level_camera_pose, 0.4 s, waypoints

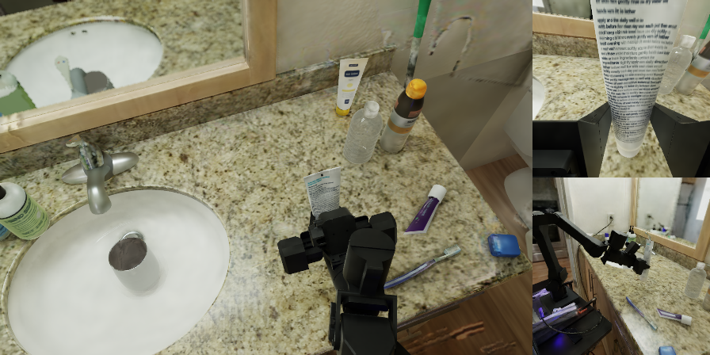R 99 648 319, -16 37 91, 97 -13 22, 37. Camera 758, 0 85 52, 100 1 0
R525662330484537591597487522037

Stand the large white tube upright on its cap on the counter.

R527665330488528595599497513032
